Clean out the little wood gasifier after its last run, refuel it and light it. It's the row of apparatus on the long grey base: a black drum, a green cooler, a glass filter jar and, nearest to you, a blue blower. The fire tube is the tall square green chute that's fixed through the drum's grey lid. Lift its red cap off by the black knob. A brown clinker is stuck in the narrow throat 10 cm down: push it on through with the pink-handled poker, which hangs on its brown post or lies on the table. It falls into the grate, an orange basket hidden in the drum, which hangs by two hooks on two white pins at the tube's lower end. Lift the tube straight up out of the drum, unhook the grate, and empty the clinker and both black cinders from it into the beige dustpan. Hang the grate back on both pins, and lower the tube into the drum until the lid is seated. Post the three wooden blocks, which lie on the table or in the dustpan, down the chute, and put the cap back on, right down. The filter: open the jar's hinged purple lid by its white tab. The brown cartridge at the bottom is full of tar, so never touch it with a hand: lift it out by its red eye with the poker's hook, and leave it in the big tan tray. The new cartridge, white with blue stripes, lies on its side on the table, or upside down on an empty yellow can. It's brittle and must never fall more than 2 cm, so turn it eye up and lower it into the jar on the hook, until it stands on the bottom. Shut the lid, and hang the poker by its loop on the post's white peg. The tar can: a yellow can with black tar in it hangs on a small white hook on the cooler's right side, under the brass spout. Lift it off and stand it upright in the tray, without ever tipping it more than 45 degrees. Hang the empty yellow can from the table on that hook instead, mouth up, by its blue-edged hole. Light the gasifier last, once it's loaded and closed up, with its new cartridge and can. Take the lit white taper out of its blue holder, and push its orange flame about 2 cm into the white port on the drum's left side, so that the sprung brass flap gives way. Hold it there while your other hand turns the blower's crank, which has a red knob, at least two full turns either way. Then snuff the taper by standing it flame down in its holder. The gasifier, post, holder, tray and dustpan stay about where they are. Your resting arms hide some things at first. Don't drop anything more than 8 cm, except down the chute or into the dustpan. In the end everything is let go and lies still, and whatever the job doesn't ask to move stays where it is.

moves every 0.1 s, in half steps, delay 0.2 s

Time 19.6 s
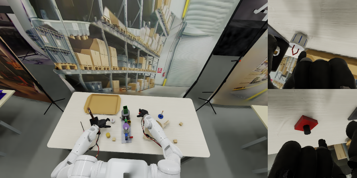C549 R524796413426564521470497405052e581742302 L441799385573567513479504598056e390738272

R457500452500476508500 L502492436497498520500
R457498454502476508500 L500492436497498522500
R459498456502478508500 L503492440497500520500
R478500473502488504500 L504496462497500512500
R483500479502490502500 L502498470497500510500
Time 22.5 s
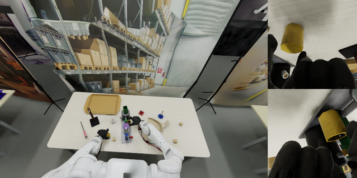C549 R501799393417555493508500400053e582744297 L441802359545588512474500596056e383728260

R490512499 L504514504
R488512499 L504516504
R490512499 L504512502
R494506498 L504508502
L502502502
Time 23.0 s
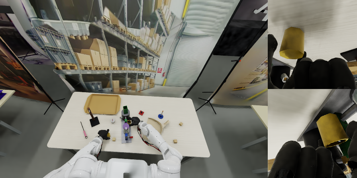C549 R499802392417555493508500400053e580745298 L441805359545588512474500596056e384730260

hold
hold
hold
R500500500500500500478 L502500502500500500474
R500502500500500500478 L502500502500500500474
R500502500500500500491 L502500500500500500489
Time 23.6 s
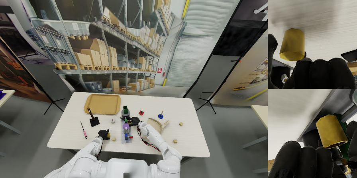C549 R498802392417555493508500400047e579745298 L441805359545588512474500596050e384730260

hold
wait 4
R502496500 L500490500
R502492500 L500478500
R504490500 L498458500
R508490502 L498444500
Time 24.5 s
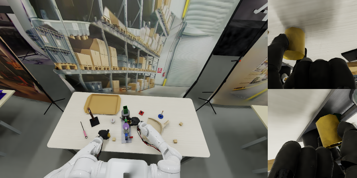C549 R498802392417555493508500400037e579745298 L442804360545588512474500596036e384730260

R512490503 L500438502
R514492503 L500440502
R510494503 L500462500
R522496503 L498486500
R532496504
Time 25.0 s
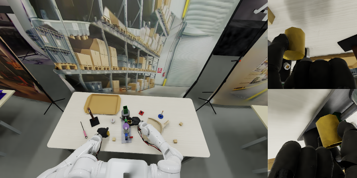C549 R500800392417555493508500400037e581745297 L442791360545588512474500596036e380724261

R530498504
R524494505
R522492503
R522490505
R518492503
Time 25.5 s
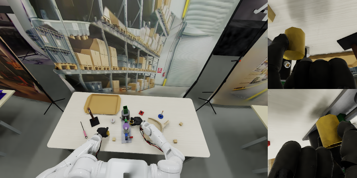C549 R506800393417555493508499400037e584744296 L441790360545588512474500596036e379723261

R516492503
R516492503
R516490503
R512492503
R508494502
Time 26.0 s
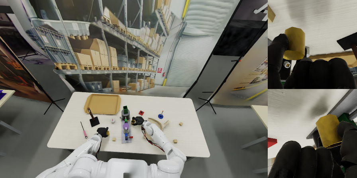C549 R510799393417555493508499400037e586743296 L441790360545588512474500596036e379723261

R504494502
R502494502
R500494502
R500494502
R502496502
R502496502
R502496502
R502496502
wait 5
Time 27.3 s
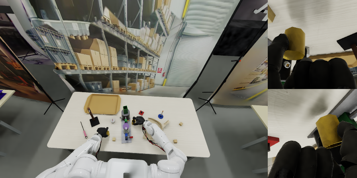C549 R511799393417555493508500400037e587742295 L441790360545588512474500596036e379723261

hold
R530502494500500498500
R558504491502500494500
R556506493502500494500
R550504493502500496500
R548504491502500496500
R552506493
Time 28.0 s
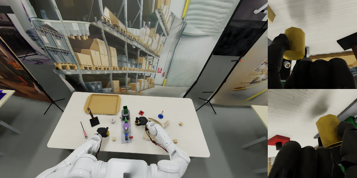C549 R520799392418557493509500400037e592740293 L441790360545588512474500596036e379723261

R530504494
R518514497
R512522497500500498500
R512526497
R504520496
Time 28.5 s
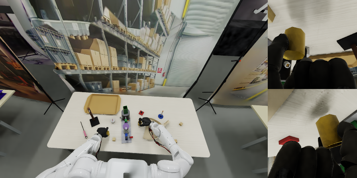C549 R528801391419559494508501400037e595739291 L441790360545588512474500596036e379723261

R504518498
R502514498
R500514498
R498514498
R498518498
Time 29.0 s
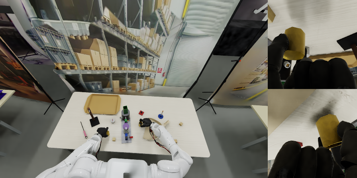C549 R530804390420559494508501400037e594739291 L441790360545588512474500596036e379723261

R498512498
R496506498
R496502500
hold
hold
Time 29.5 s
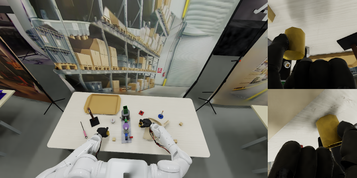C549 R530806390420559494508500400037e593740292 L441790360545588512474500596036e379723261

hold
R498502498500500498521 L517478509509500487500
R500502498500500498521 L533454516518502473500
R516478499500500500511 L541444518520502467500
R536454502 L537446518518500469500
R528432502495500510500 L539444520520500469500
R510426501489500521500 L539444520520500467500
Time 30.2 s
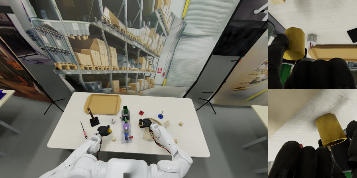C549 R531804390420559493508500400053e594739291 L448782363560577521475494596036e381724257

R486428501486498527500 L539446518520502467500
R476434499484498531500 L537448520520502469500
R468436498484500533500 L537446522520500467500
R468438498484500533500 L539446522518500467500
R466438498482498533500 L539446520518502467500
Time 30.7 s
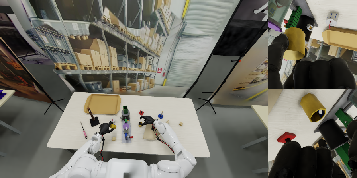C549 R529786389408536486510487401053e598736291 L459766368581548533472482594036e387731253

R466440498482498533500 L539444522520502467500
R468438498482500533500 L539446522520500467500
R468440498482500533500 L541446522520502467500
R466440496482498533500 L543444522520502467500
R466442494482498533500 L541444524520502469500
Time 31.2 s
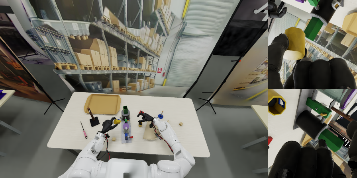C549 R520770388402503482517475405053e596737292 L469752373592516537468475591036e397741255

R466442494482498533500 L543444522520502467500
R466442494480498533500 L543444522520502467500
R466442494480500533500 L543444522520502467500
R466442494482500533500 L543444524520502469500
R463442492482498533500 L545444523520502469500
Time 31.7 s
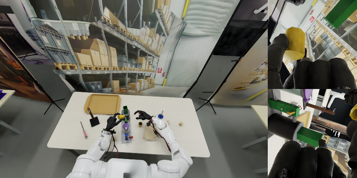C549 R512755387406470483527465411053e592740292 L479737378592481535460469587036e409751261

R463442492480498533500 L545442521522502467500
R468446494482498531500 L529466512513502481500
R472454494486498527500 L512490505
R478462495489500521500
R488480497495500510500
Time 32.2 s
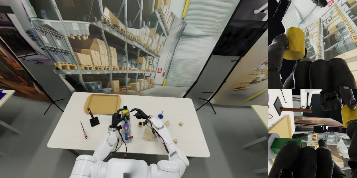C549 R504742386417445489538460417053e588743292 L486728382586459531455467583036e421756269

R490484497495500510500
R490480499493500512500
R488480497495498510500
R492484498494500508500
R494486498494500508500
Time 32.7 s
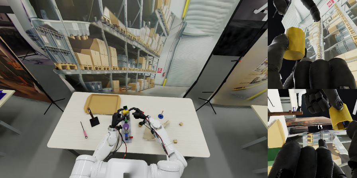C549 R500736385425435492544459420053e585745291 L486728382586460530455467583036e421756269

R492486498496500508500
R492486498496500508500
R494486498496500506500
R498494500
R500496500
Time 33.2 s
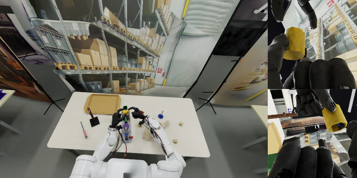C549 R499733385429430495546459421053e584746291 L486728382586460530455467583036e421756269

hold
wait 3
R488492497500498500500
R478488493500496498500
R477486491
R480488493
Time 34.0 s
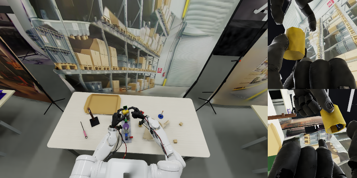C549 R498732384429430495547459422053e583746290 L486728382586460530455467583036e421756269

R482490493
R482490493
R488494495
R488496495
R488496497
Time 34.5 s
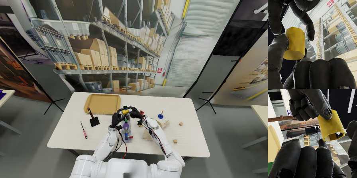C549 R493729383429430494547459422053e582747291 L486728382586460530455467583036e421756269

R486494495
R486494495
R490496497
R496498498
hold
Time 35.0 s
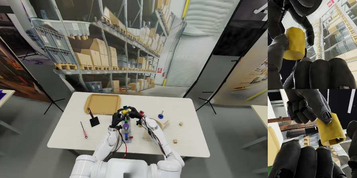C549 R491728382429430494547459422053e582747291 L486728382586460530455467583036e421756269

hold
R498500498502498500477
R498500498502498500477
R498502500500500500493
hold
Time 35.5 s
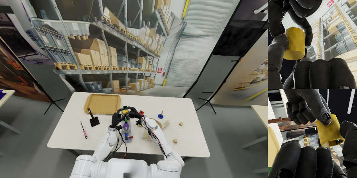C549 R491727382429430493548459422039e582747291 L486728382586460530455467583036e421756269

hold
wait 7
L500500500500500500522
L500500500500500500522
L500500500500500500511
R504496502
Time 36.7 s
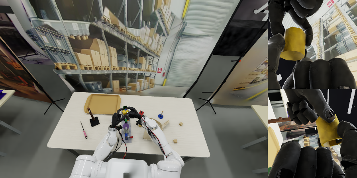C549 R490728382429430493548459422037e582747291 L486728382586460530455467583047e421756269

R504496502
R502498502
R504498502
R504498504 L486506495
R504498504 L473512491
R504498504 L471516490
R504498504 L484512493
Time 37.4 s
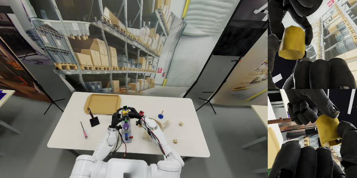C549 R490728382429430493548459422037e582747291 L485728381586460530455466583052e420756269

R504498504 L488510493
L488510493
L486510493
L486510495
L486510495
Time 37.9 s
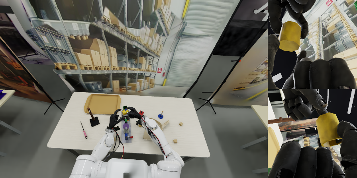C549 R491728382429430493548459422037e582747291 L480730380586460530455466583052e417755267

L486510495
L490510495
L496506496
L498504498
L498504498
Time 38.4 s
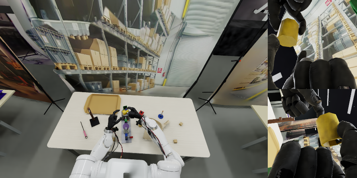C549 R491728382429430493548459422037e582747291 L478731379586460530455466583052e415754265

L500504498
L500504498
L500504498
L500504498
L500504498
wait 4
R522516505507500486500
R547534509514500473500
R561542517518502467500
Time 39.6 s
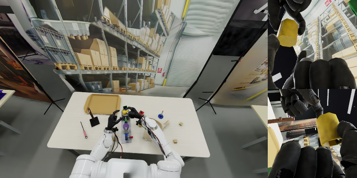C549 R491728382428431493547459422037e583746292 L477732379586460530455467583052e415754265

R561540515518502467500
R559538513518500469500 L526514503493500512500
R557538513518500469500 L552530505487500525500
R537524510511502479500 L544520499491502519500
R537524508511502479500 L542518502491502517500
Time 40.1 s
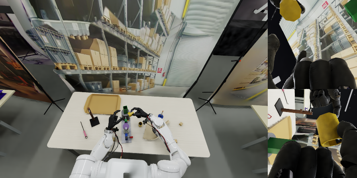C549 R507739386411458483534461415037e592740293 L482736380589470533458467584052e415754265

R545532509514500473500 L554526507489502525500
R537524508509500481500 L544516503493502518500
R535526508509500481500 L544514503491502519500
R542536506514500473500 L556524507487502525500
R537526508511502479500 L544512503493502516500
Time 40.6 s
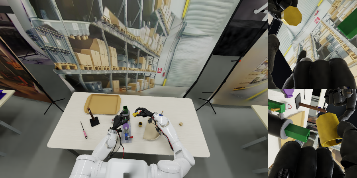C549 R515745388405475481527463411037e597736293 L491742380593487534464467587052e416755267

R534526506511500479500 L544512503493502516500
R543534508514500473500 L556526507487502525500
R537526508509500481500 L546512503493502516500
R537526508509500481500 L544514503493502518500
R544538507514500471500 L550530507488502527500
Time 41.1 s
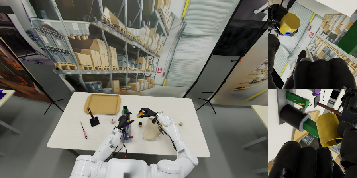C549 R525752390402497480519469407037e601732293 L503749382594509533471470591053e419756271

R557542511516502467500 L556534507486504529500
R557542511516500469500 L551538509486502531500
R557542511518500469500 L545544511486502531500
R557542511518502467500 L541542510486504531500
R557542509516500467500 L533548510486502531500
